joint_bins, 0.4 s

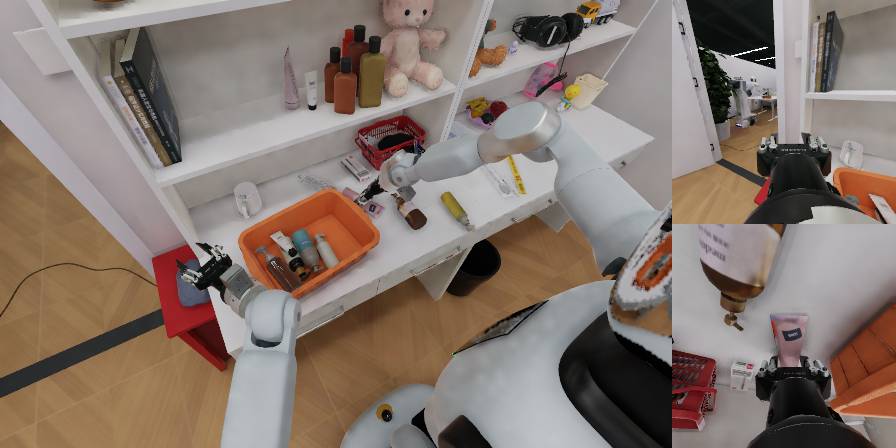R joints 21 63 -112 57 -61 11 4, 710 -258 14, 52 21 -83, -36 93 1, 50. L joints 59 -51 -5 -113 -49 17 -58, 614 323 265, 93 33 -18, 34 -94 0, 56. Camera 86 246 895, 51 -33 -79, -55 -84 0

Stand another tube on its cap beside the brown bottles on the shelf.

132 125 128 134 128 127 126 22 128 128 128 128 128 128 128 141
